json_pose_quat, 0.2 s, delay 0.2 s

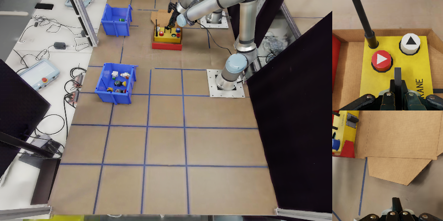R 222 -432 66, 19 71 -67, 12 -70 -71, 0. L 426 -112 97, 49 -1 -87, -4 -100 -1, 10. Camera 465 1133 1020, -3 -46 -89, -100 -1 3
{"right": {"position": [0.222, -0.432, 0.066], "rotation": [0.388, -0.915, -0.020, -0.111], "gripper": 0.000}, "left": {"position": [0.426, -0.112, 0.097], "rotation": [0.000, -0.966, 0.022, -0.256], "gripper": 0.010}}

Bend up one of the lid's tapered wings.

{"left": {"position": [0.427, -0.084, 0.100], "rotation": [-0.001, -0.966, 0.022, -0.258], "gripper": 0.000}}
